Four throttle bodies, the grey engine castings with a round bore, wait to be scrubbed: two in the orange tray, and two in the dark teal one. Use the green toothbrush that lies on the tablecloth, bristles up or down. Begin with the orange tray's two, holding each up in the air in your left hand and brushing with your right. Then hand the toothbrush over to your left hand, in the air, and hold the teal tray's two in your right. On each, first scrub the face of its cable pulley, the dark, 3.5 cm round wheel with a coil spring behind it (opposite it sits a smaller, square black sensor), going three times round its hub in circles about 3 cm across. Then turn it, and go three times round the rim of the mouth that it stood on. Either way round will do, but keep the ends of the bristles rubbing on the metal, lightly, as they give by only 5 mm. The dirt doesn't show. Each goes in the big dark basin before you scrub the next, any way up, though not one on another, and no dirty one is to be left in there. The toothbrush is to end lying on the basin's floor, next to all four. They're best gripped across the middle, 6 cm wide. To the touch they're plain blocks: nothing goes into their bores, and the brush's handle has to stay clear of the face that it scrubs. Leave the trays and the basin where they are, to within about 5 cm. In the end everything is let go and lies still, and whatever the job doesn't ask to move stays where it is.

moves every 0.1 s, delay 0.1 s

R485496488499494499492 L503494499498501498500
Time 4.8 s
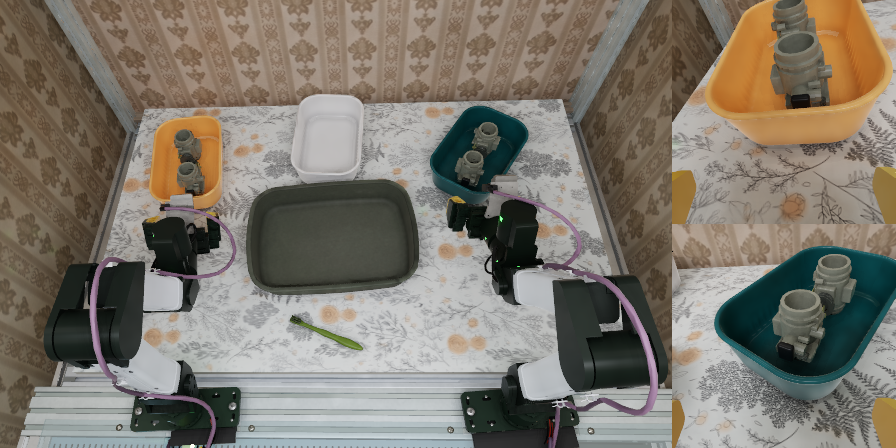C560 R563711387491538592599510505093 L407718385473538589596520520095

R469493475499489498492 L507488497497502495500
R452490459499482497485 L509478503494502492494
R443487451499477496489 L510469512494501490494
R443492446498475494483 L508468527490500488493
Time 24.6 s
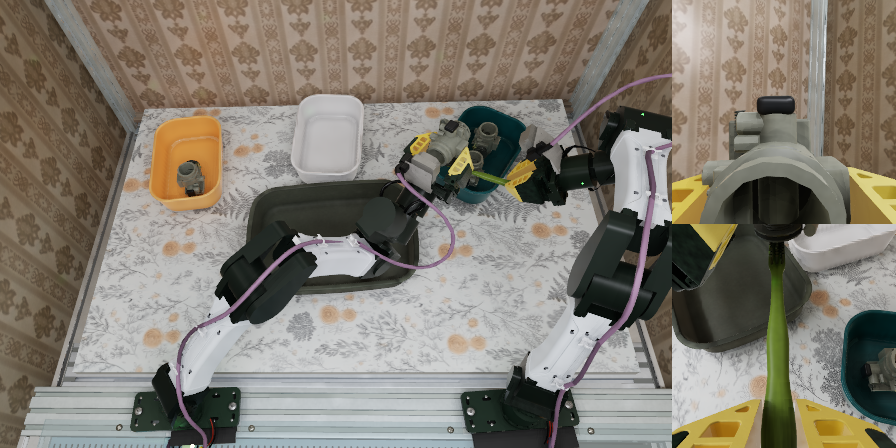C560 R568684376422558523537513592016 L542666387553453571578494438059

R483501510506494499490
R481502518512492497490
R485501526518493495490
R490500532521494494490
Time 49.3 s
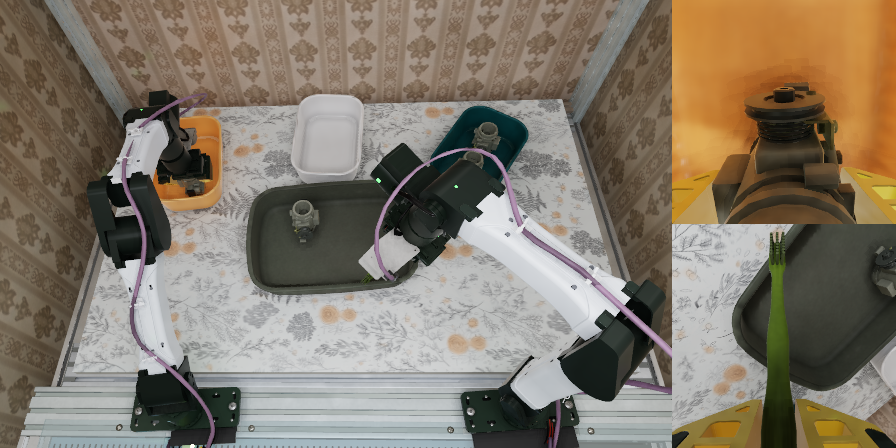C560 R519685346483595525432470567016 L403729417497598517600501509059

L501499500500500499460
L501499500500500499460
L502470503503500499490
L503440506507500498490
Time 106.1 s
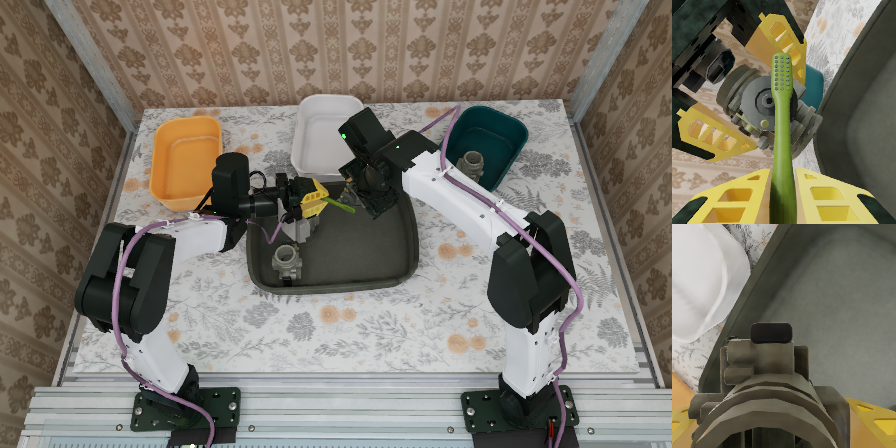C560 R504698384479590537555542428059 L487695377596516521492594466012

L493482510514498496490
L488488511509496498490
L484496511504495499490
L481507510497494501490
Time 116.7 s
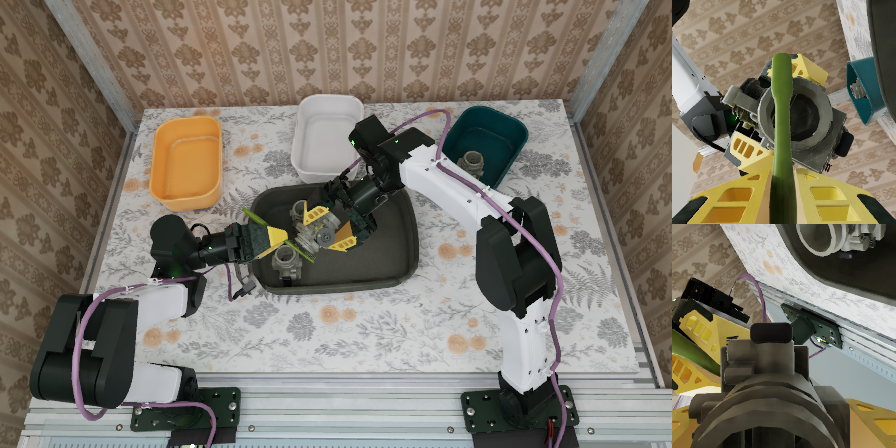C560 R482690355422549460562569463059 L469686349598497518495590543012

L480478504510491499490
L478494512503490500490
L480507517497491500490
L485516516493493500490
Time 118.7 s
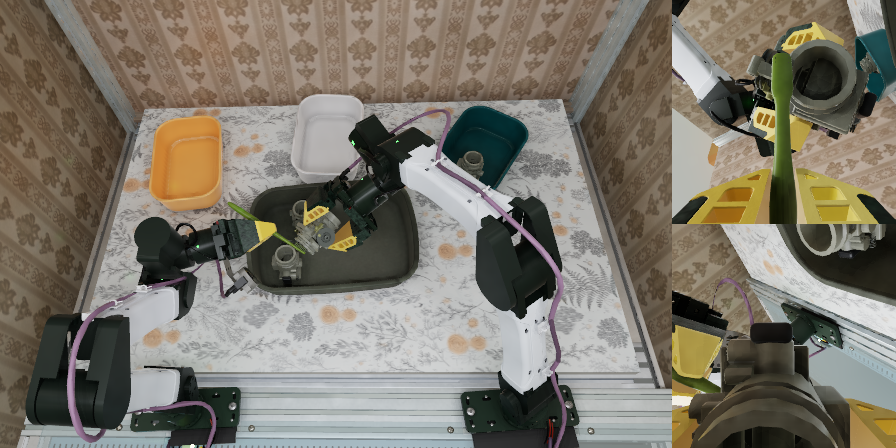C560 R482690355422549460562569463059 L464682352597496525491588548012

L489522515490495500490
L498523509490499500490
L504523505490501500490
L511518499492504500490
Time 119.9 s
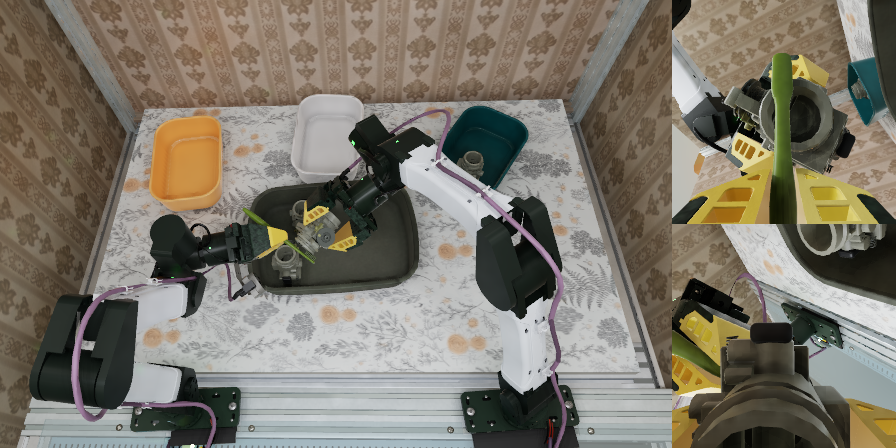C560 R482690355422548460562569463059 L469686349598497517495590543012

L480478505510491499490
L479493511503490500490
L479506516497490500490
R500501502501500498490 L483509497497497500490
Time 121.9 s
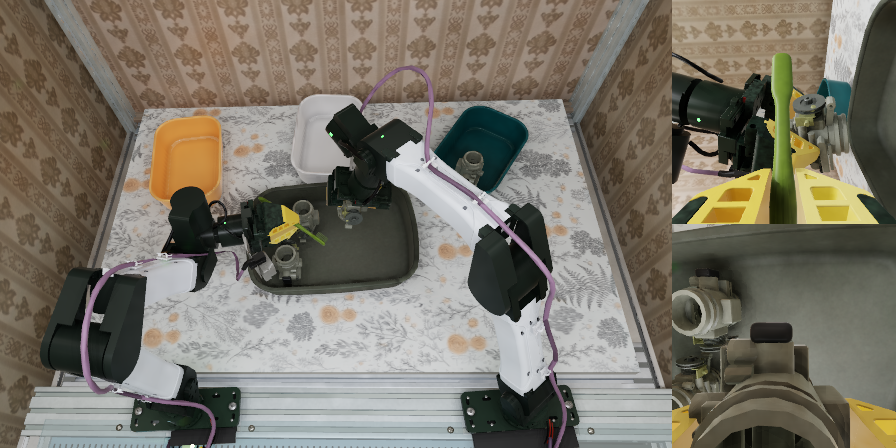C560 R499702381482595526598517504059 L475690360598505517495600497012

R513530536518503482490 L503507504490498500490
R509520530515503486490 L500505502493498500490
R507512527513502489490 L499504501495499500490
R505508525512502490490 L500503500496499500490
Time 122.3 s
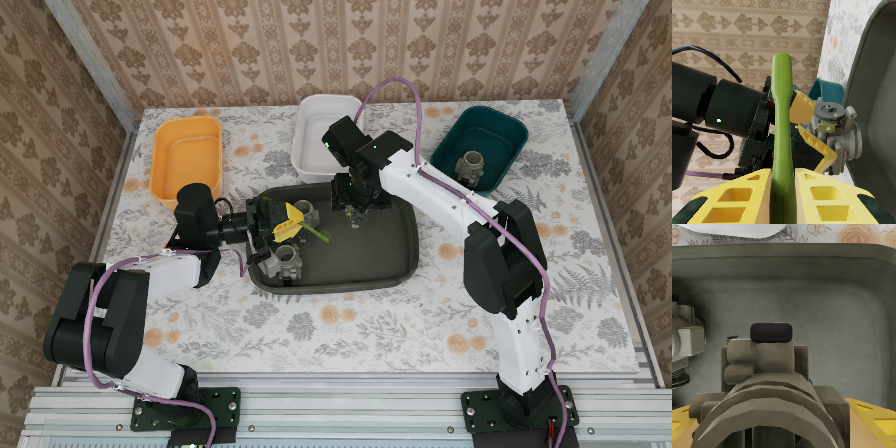C560 R501707384490594531599509505059 L475691361598506518495600492012

R506508523511502490490 L500503500496500500490
R506508522511503490490 L500502500
R506508522511503490490
R507507520510503491490
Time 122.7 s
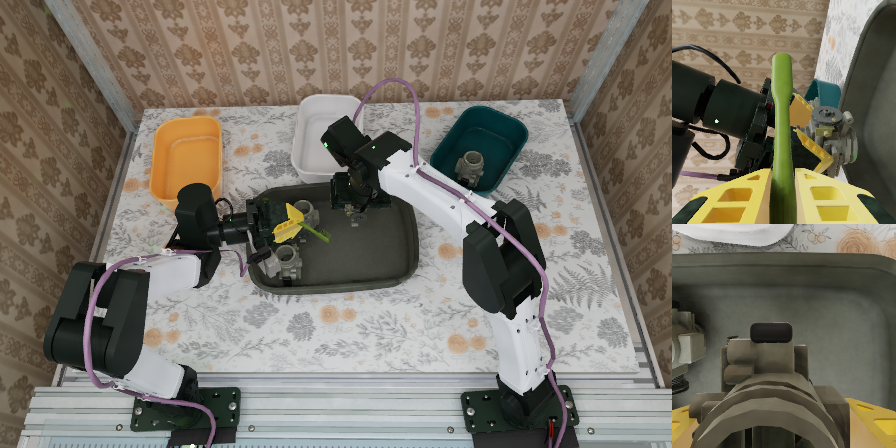C560 R500709386491594533600507505059 L475692361598507518495599489012

R508502517509503493490
R509497513507503494490
R509495509506503495490
R508497506504502496490
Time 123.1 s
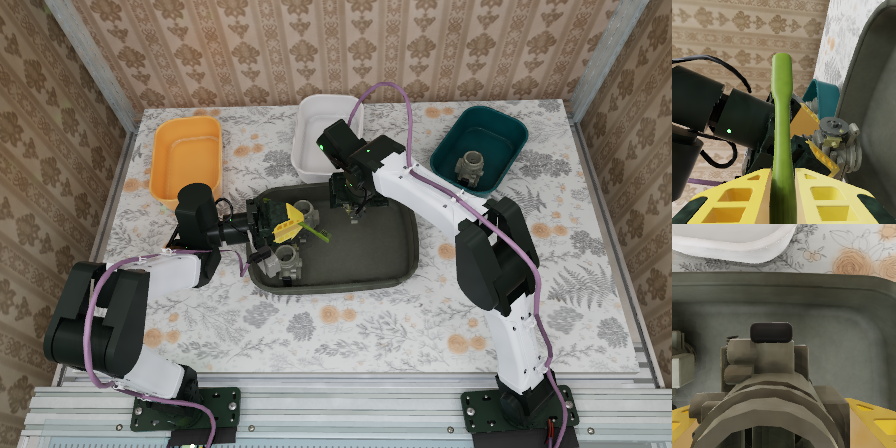C560 R501710389495592538600503505059 L475692361598507518495599488012

R506497504502502497490
R504498502
R502499501
hold
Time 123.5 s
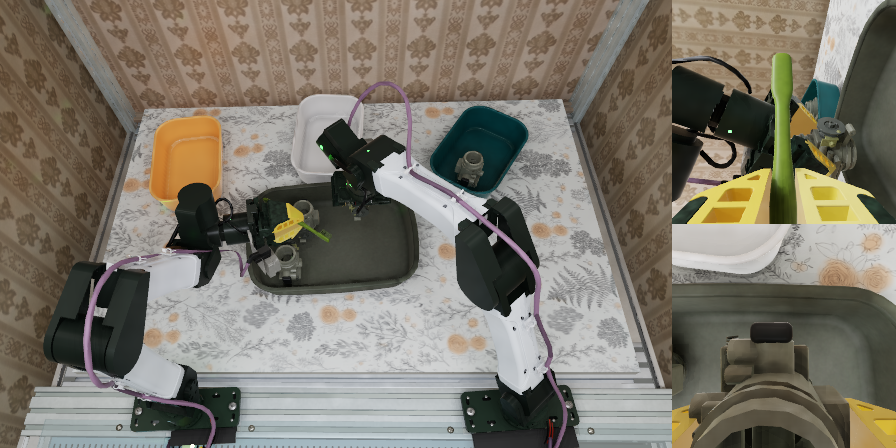C560 R502710390498591541600500504059 L475692361598507518495599488012

hold
hold
R500512499498499502490
R500525499497498504490
R499538499497498504490
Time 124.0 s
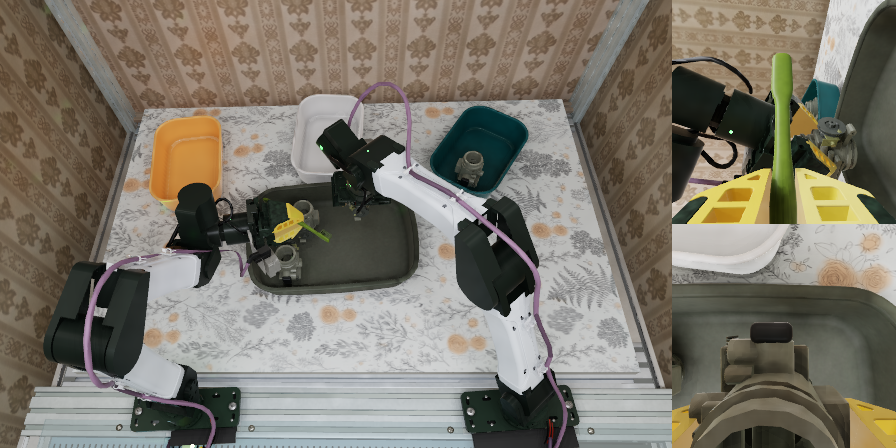C560 R502711390498591541600501504059 L475692361598507518495599488012

R498547497496497504490
R498544500498498504490
R497540503499498504490
R497532503500499504490
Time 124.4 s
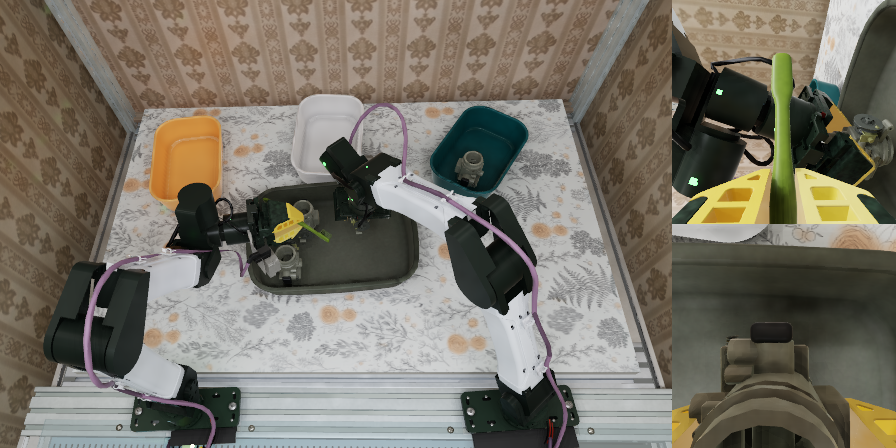C560 R502724388498593538600500505059 L475692361598507518495599488012

R497526503500499504490
R498519502501499503490
R499515501502499501490
R501513500501499500514
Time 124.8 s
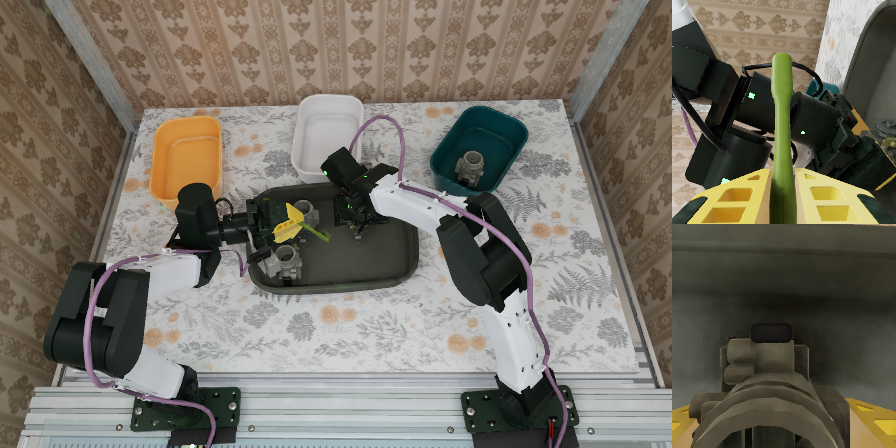C560 R501729390496591540600502505059 L475692361598507518495599488012

R503513497500499499514
R504513496499499499512
R506515493497499498500
R508516490495499498500
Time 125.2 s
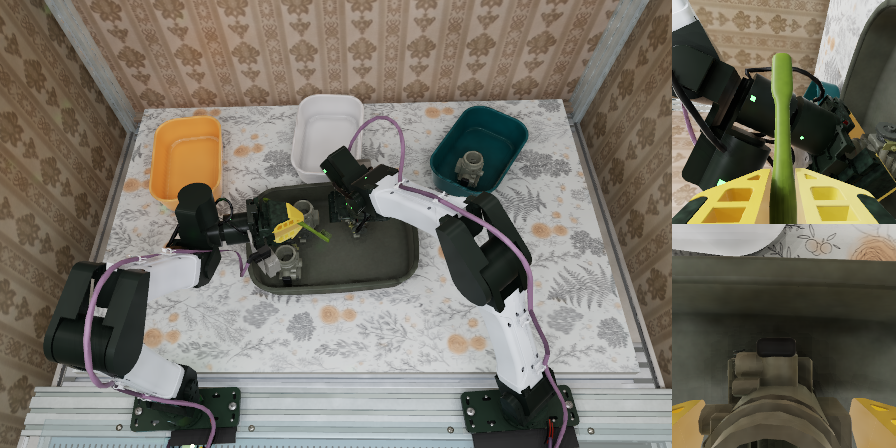C560 R500728392494590544600504505071 L475692361598507518495599488012

R508517489494499497500
R505491490495499500500
R501463493496499504500
R504445494496500504500
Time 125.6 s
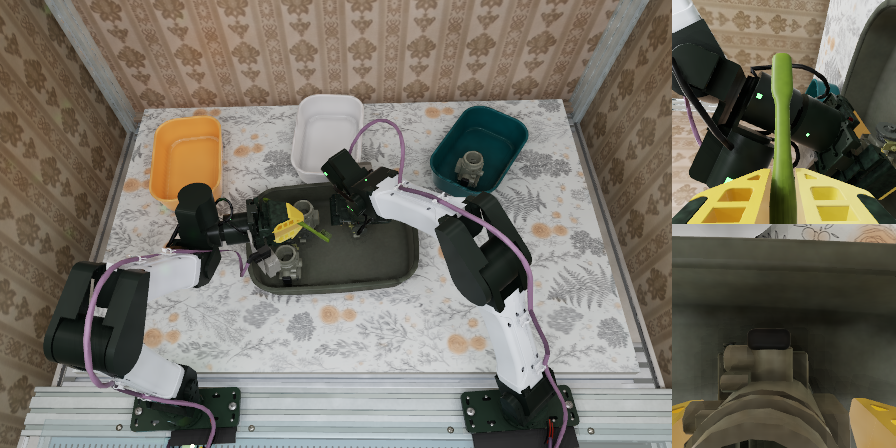C560 R502730390496591541600501506071 L475692361598507518495599488012

R506427498498500505500
R520426503498504505500
R535435505495506503500
R554457510491511501500
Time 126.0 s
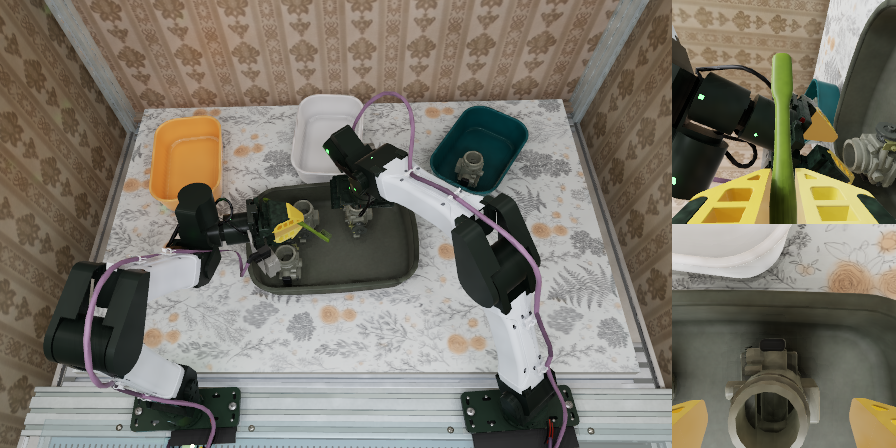C560 R504711394494591542600505502071 L475692361598507518495599488012

R567474513488513499500
R573486514487514499500
R573494515486514498500
R571502516486514498500
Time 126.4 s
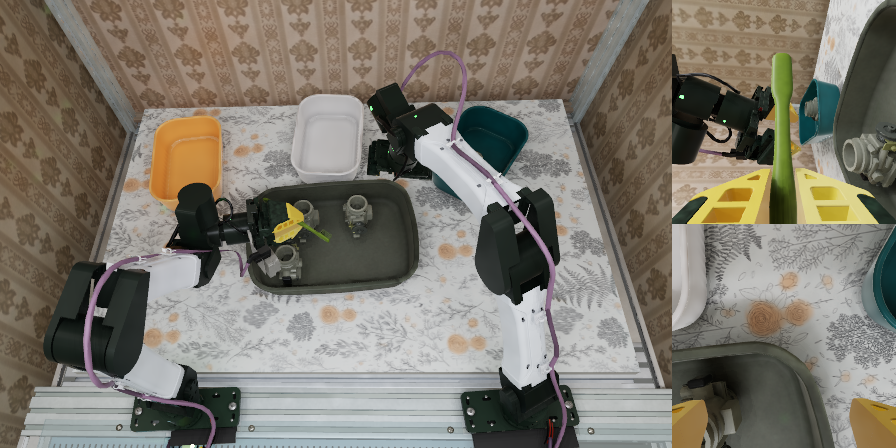C560 R528703404502593537599504484071 L475692361598507518495599488012

R569508515486513499500
R567512512487513500500
R565512513489512501500
R551518510490510502500
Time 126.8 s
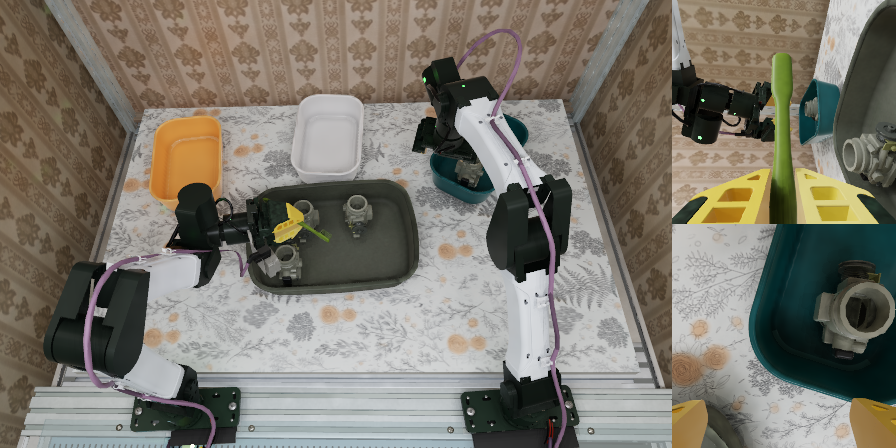C560 R553705413510595529594500466071 L475692361598507518495599488012

R539524507491507502500
R519525501492503503500
R507522498494500503500
R497512497496499503500
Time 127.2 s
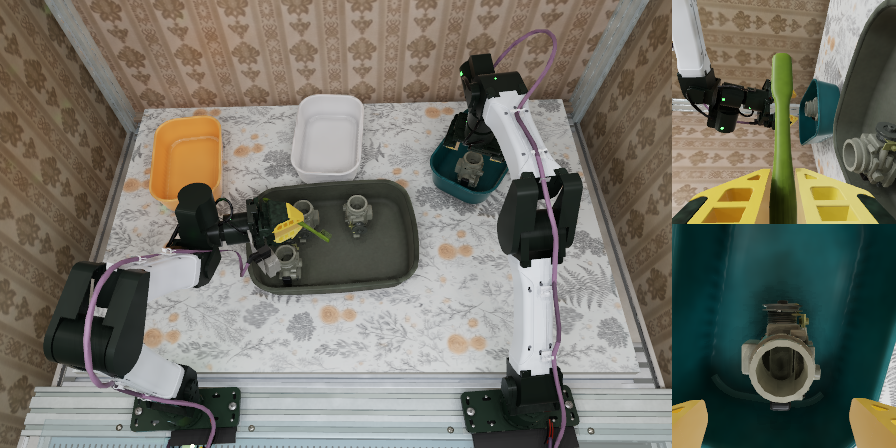C560 R565712417513596524591498459071 L475692361598507518495599488012

R495508496496499503500
R495508496497499503500
R496508496497499503500
R496508496497499503500
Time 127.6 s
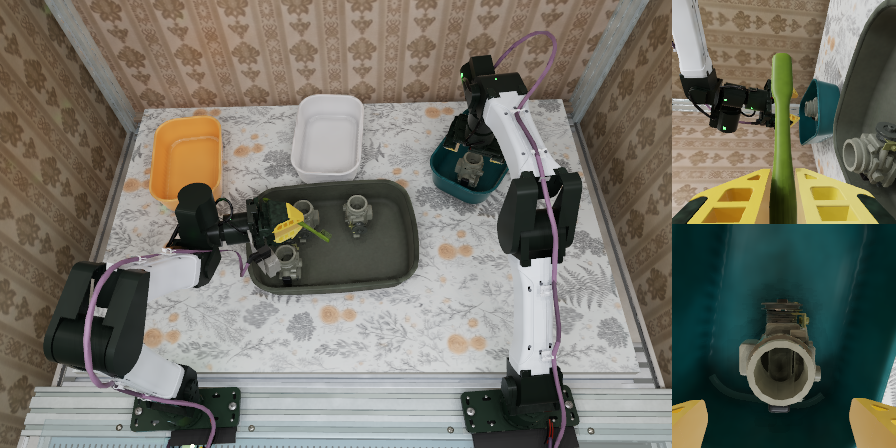C560 R565712417512596524591498459071 L475692361598507518495599488012

R496507496497499503500
R496506496497499503500
R497505497497500502500
R498505497
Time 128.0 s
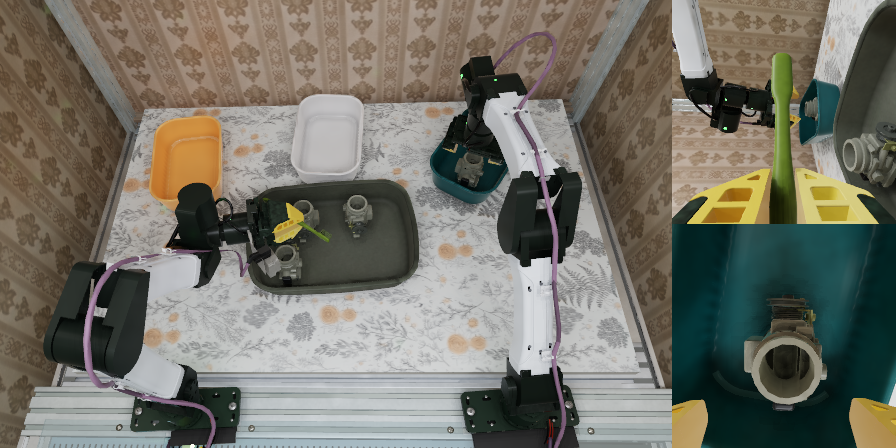C560 R564713417510597523592500460071 L475692361598507518495599488012

R500504497
R500500498
R501497499
R500497499
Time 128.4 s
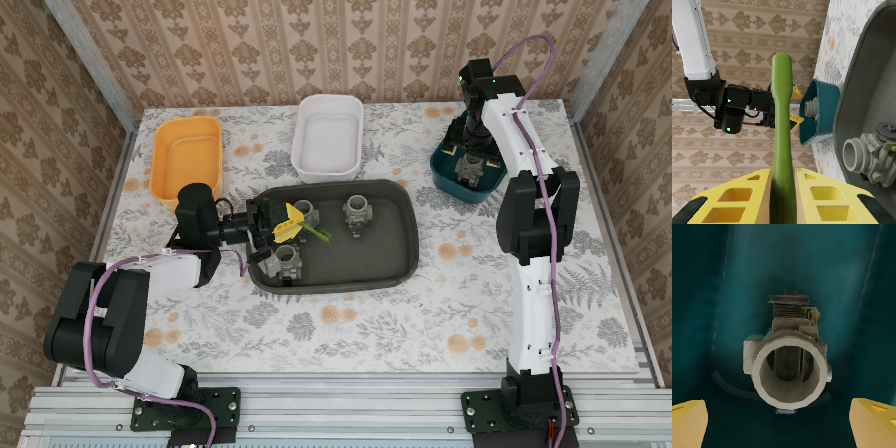C560 R564714416509597521592500460071 L475692361598507518495599488012

R501497499
R500497500
R501497501
R500496501
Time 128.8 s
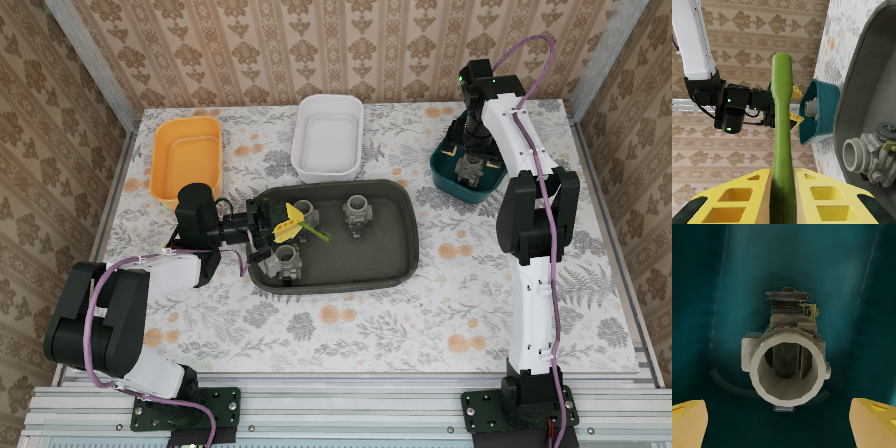C560 R564714416510597520592499460071 L475692361598507518495599488012

R500496502
R500497501
hold
hold
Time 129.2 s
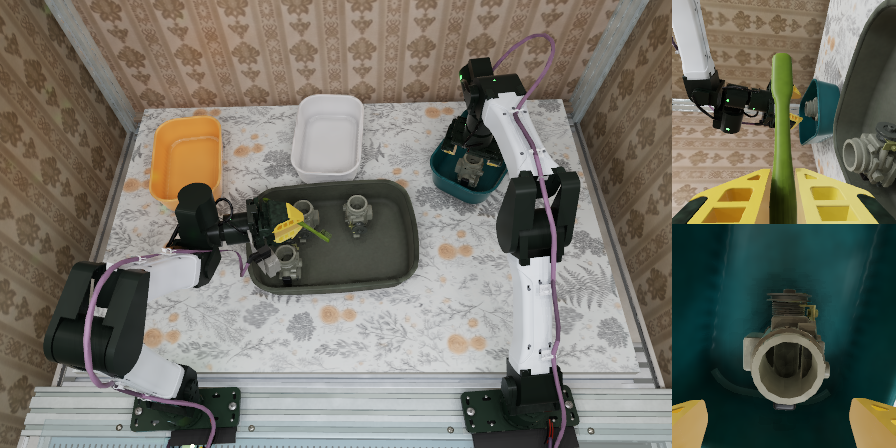C560 R564714416510597521592500460071 L475692361598507518495599488012

hold
R501509502500501500500
R503518504500503499500
R504529506499503499500
R505540507499504499500
R506543508499503499500
R506541509
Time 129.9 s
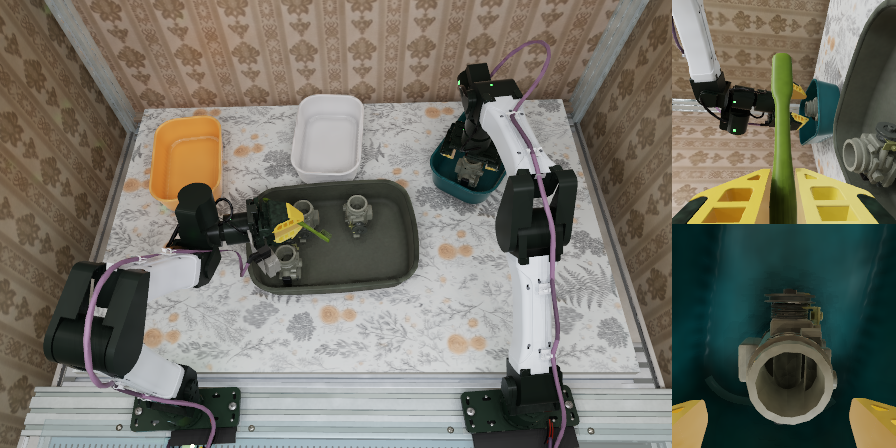C560 R564721416510598519591499459071 L475692361598507518495599488012

R506530510
R507522509502502499500
R506515506
R506513504
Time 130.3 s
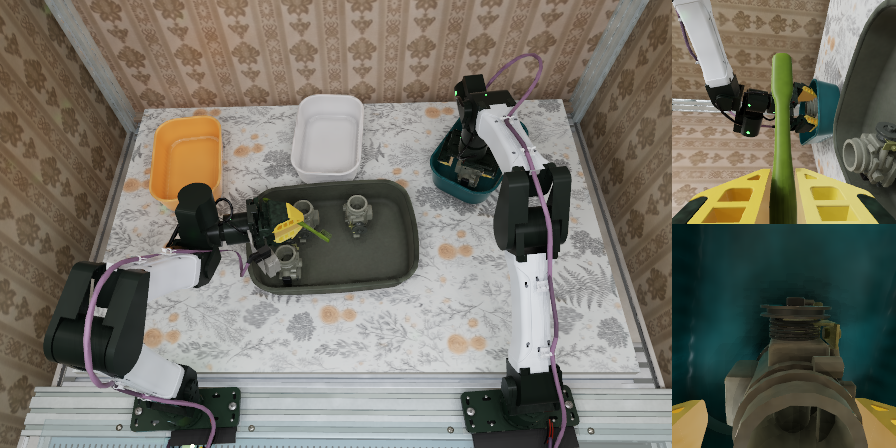C560 R564726418510598520591499459071 L475692361598507518495599488012

R506512502
R506513501
R506513500
R506513500
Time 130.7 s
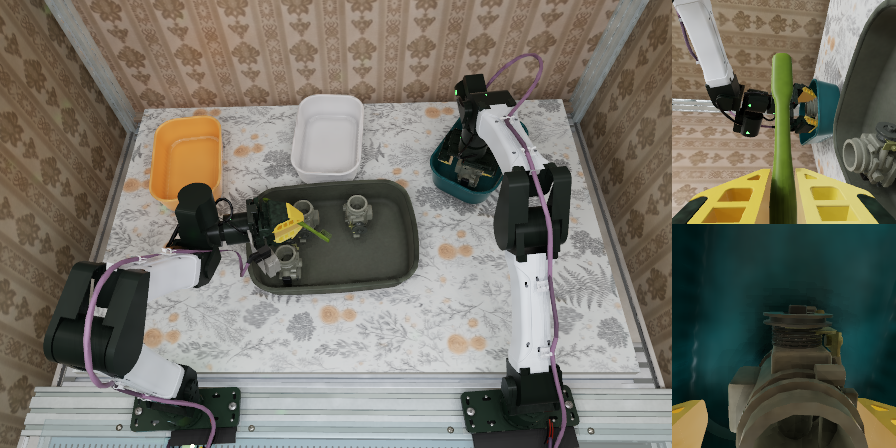C560 R564727419510597520591500458071 L475692361598507518495599488012

R505511500
R503506501
R502501501
hold
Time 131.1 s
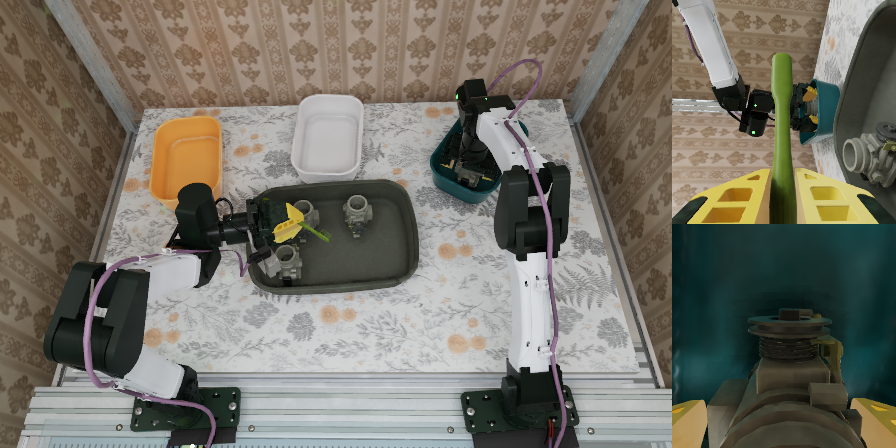C560 R565730419510598519591499457071 L475692361598507518495599488012

hold
hold
hold
hold
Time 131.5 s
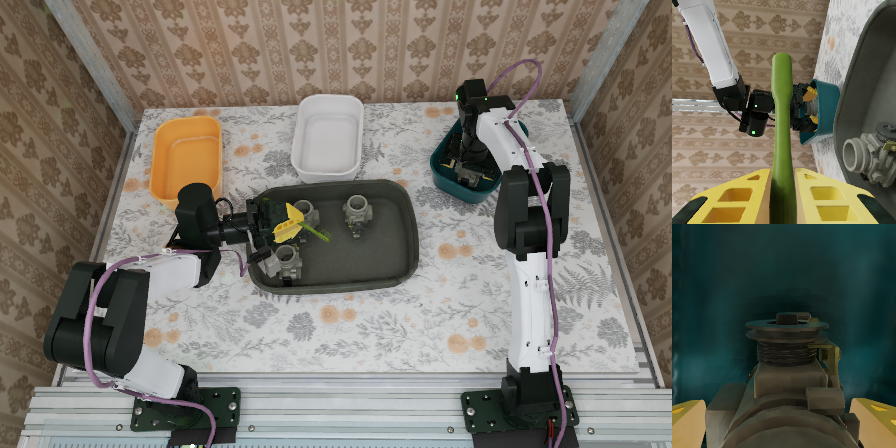C560 R565730419511597519590498457071 L475692361598507518495599488012

hold
hold
R500499499500500500460
R499499499500500500460
R499499500500500500460
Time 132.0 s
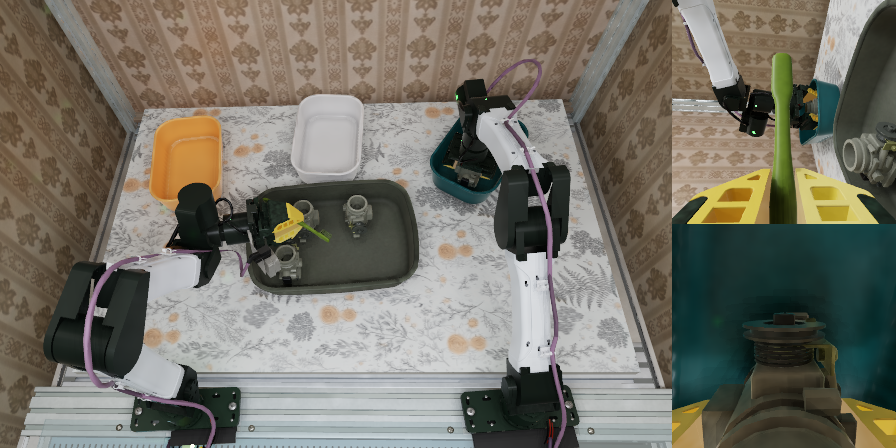C560 R565730419511597519590498457059 L475692361598507518495599488012

R499499499500500500460
R499499499500500500460
R497469503504499501490
R495439506508499501490
R492418504510496502490
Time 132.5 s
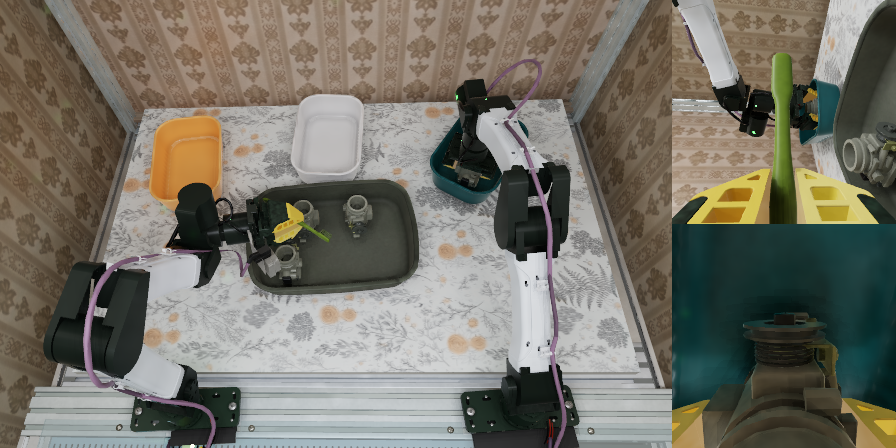C560 R565729418511598518590497457059 L475692361598507518495599488012

R489402503513494503490
R485407497513488504490 L501500500
R480413489512481504490 L501500500499500500490
R472422484513470503490 L502500500497500500490
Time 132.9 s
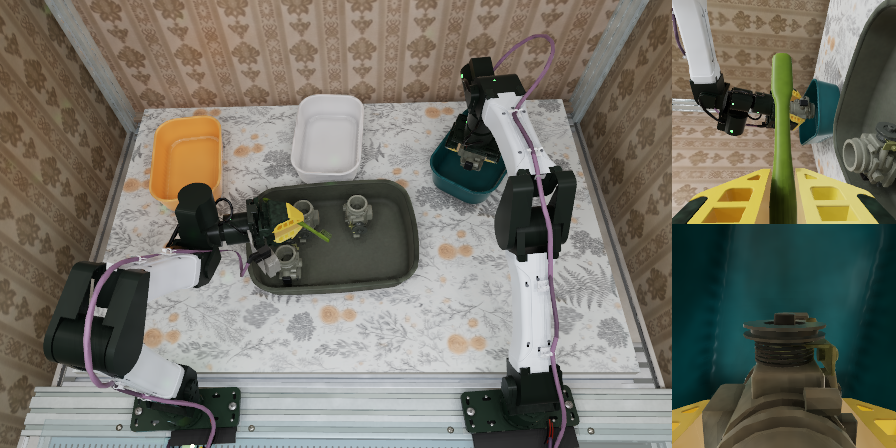C560 R565713419509597523592501461059 L475692361598507518495599488012

R465428484515462502490 L504501501496500501490
R460438482516456502490 L505501501495500501490
R458446485518454502490 L505501500494500501490
R458453488519453502490 L504502500494500501490
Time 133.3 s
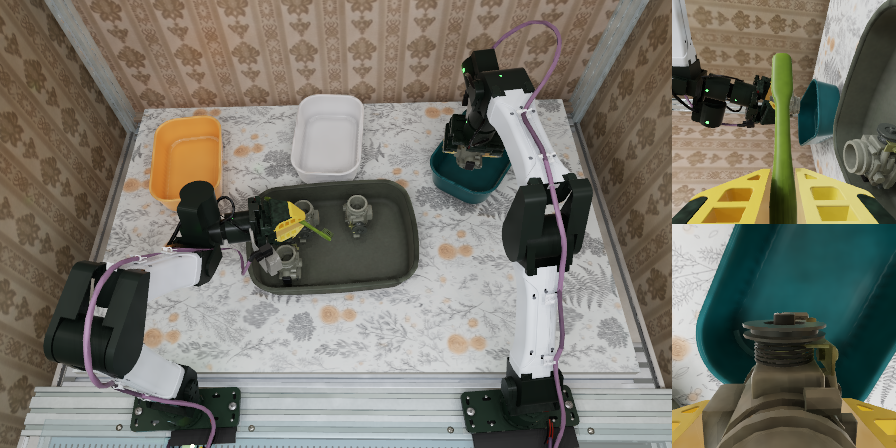C560 R557703409500597526600502494059 L476691362598508518494599487012

R459455490521453502490 L504502499493500501490
R458455491523453502490 L505501499493500501490
R457454491524452503490 L505501499493500501490
R457453490526452504490 L505501499493500500490
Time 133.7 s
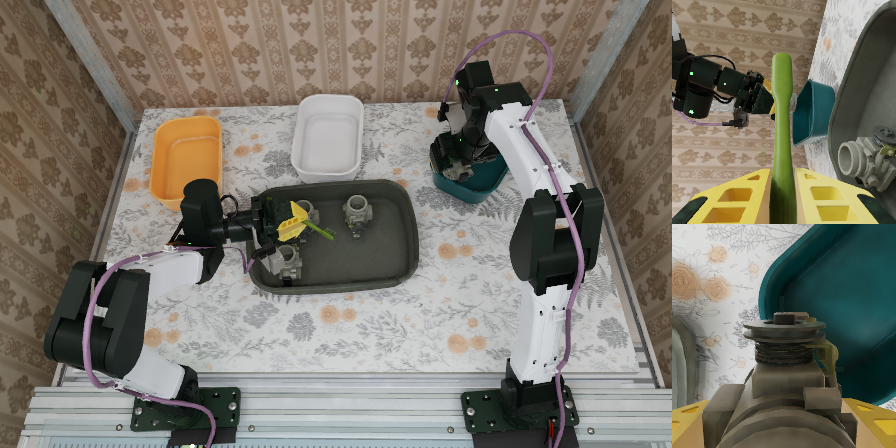C560 R548702401488595528594501534059 L478692362598510518493598483012

R457453489526452505490 L504500500493500500490
R457453487527452506490 L504500500493500500490
R456452486527452507490 L505500500493500501490
R455452484528452508490 L505501499493500501490
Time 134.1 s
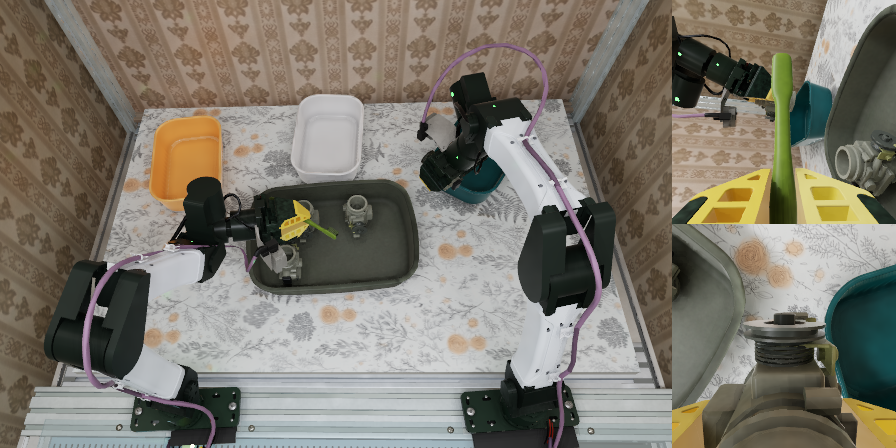C560 R540699393475592529572498569059 L479692362598511518493598479012

R454451482528452509490 L505502499493500501490
R454452480528452510490 L504502499493500501490
R454453480528452511490 L504501499493500501490
R454456479528453511490 L504501499493500501490
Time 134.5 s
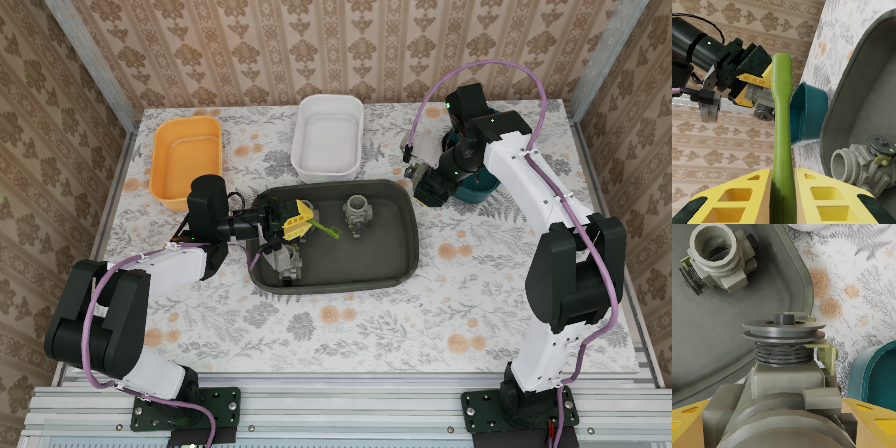C560 R530696384459587525535489593059 L480692363598513517491596475012

R454459478528453511490 L505501499492500501490
R454464478528453511490 L505501498492500501490
R454468478527452512490 L505501499493500501490
R454473479527453513490 L505501499493500501490
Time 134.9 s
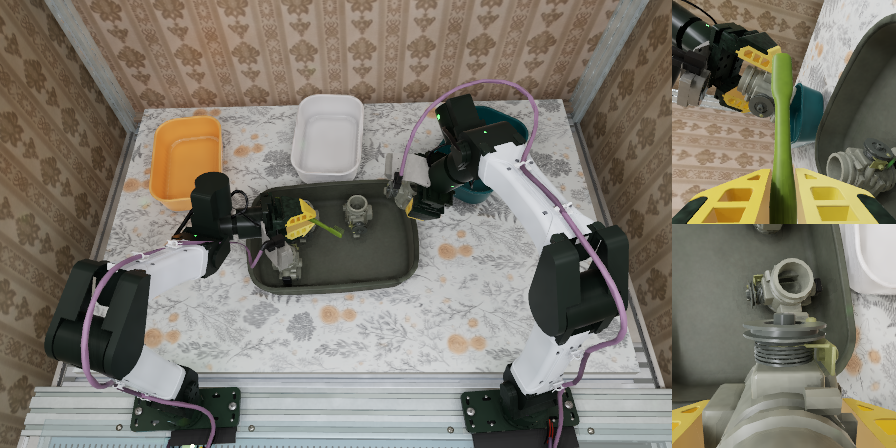C560 R523697377449584518501480598059 L481692363597515517490595471012

R454476479527453513490 L505500499493500500490
R457478481525457513490 L507499501495500500490
R461478483524461514490 L509498502496501500490
R468477489520470514490 L513496505499501499490
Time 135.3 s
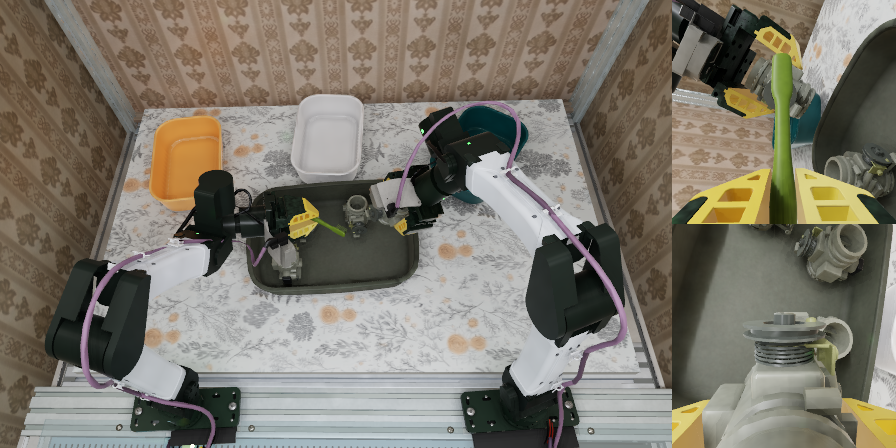C560 R515699370442581509466466588059 L483691363597516516490594469012

R473477493516477513490 L515495507502502498490
R477474497512484513490 L514495506503502498490
R479473499510488513490 L512492506505501497490
R481473499508491512490 L508490504505501497490
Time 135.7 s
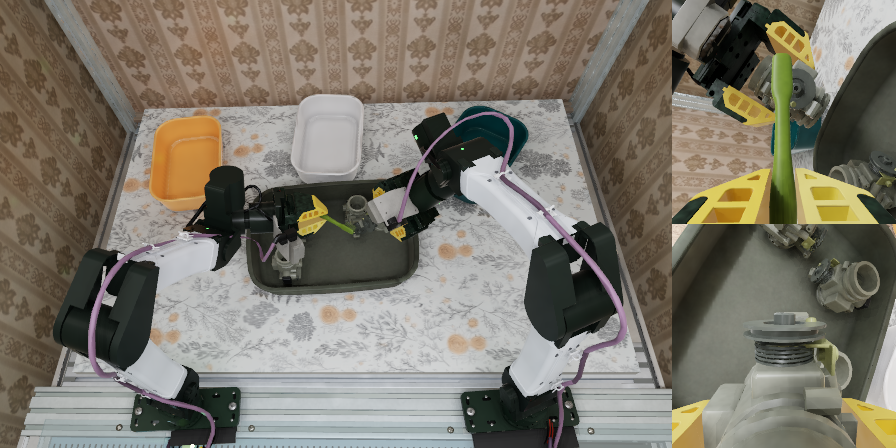C560 R513700369440580506456460580059 L487692365598516515489594469012

R481474499507492512490 L505490503504500497490
R482474498507492512490 L503492502503500498490
R482474498507492512490 L502493501503500498490
R483475498506493511490 L502494501
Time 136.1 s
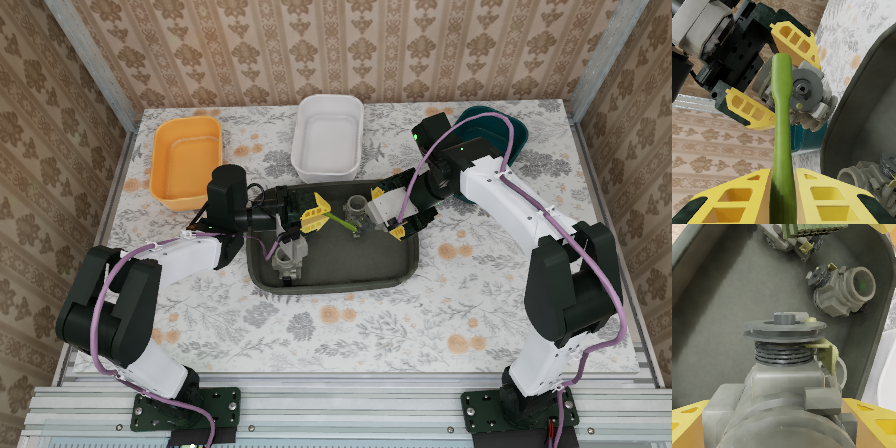C560 R512699369438578506455457578059 L488691366598515515490595470012

R487477498504495509490 L502494501
R491480499503497507490 L502495500
R495482500503498505490 L502497500
R497485502503499504490 L501498500
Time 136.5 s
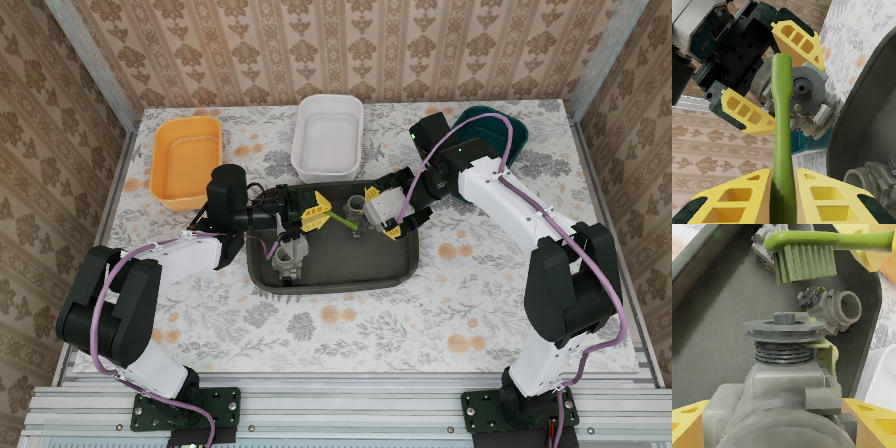C560 R509697368433574505454453576059 L488690366598513515492596473012

R498489502503500502490
R500495502
hold
R501502501
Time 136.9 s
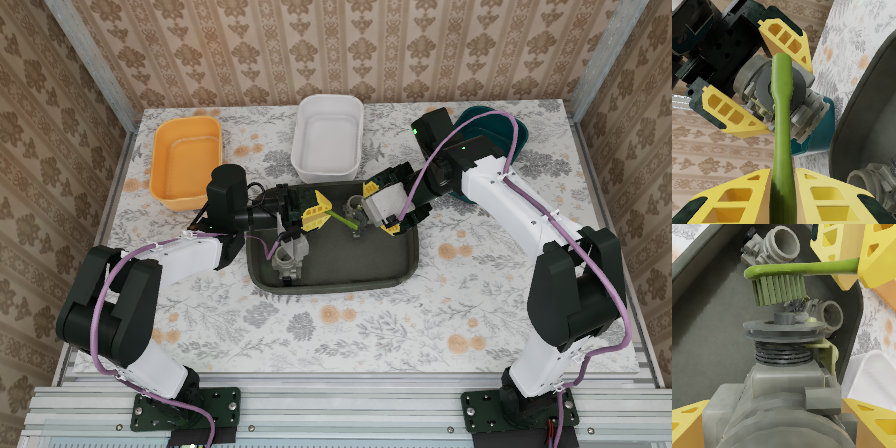C560 R508693368431572506455450574059 L488689366598513515492596473012

R501503501
R501503501
R501503501
R501502501
R501502501
R501502501
R501502501
R501502501
R501502501
R501502501
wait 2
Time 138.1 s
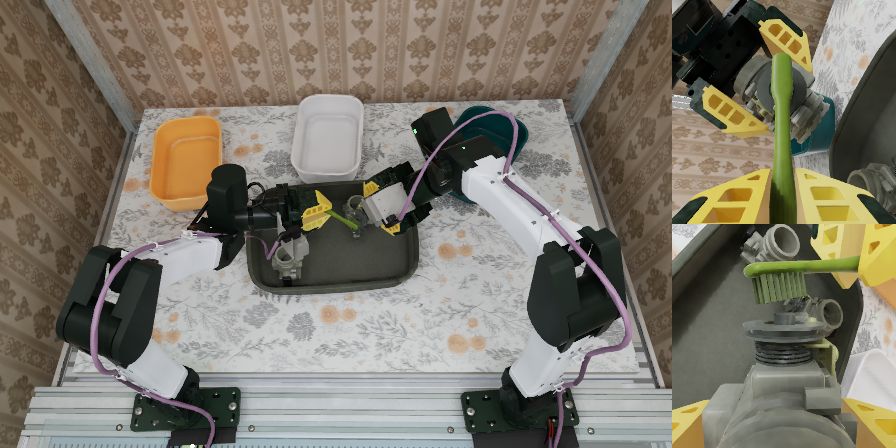C560 R508693368431572507455450574059 L488689366598513515492596473012

L503499501501501500490
L507496503503502499490
L510494504504502498490
L512493503506503498490
L510493501506502498490
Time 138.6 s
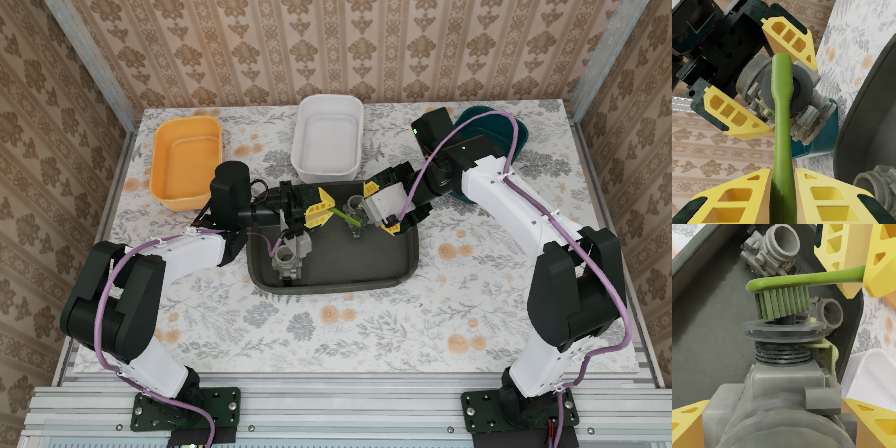C560 R508693368431572507455450574059 L491689367598512514492596475012

L508492502506501498490
L504493501505501498490
L503495501504500498490
L502496501
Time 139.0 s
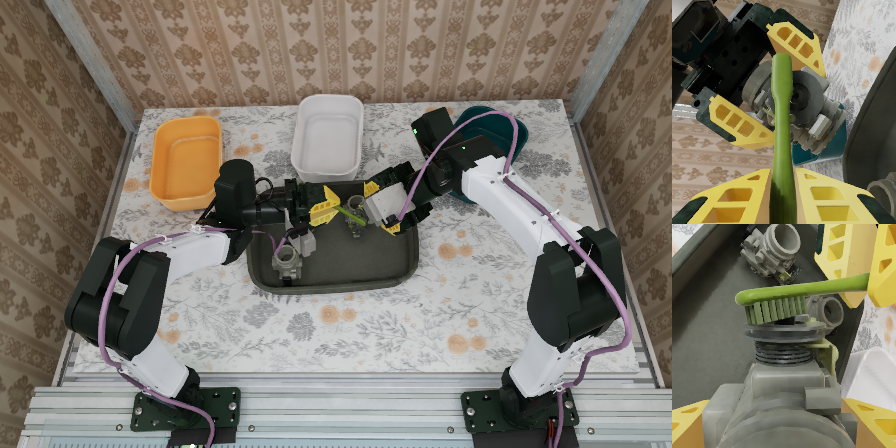C560 R509694369432573507455450574059 L492688367599510513493597478012

L501497501
L501498500
hold
hold
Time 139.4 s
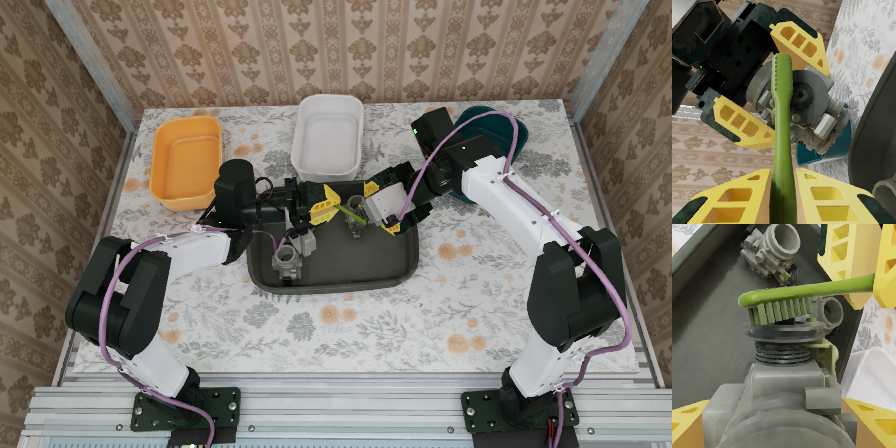C560 R509694369432573507455450574059 L492687367599509513494598480012

hold
hold
hold
L499502500
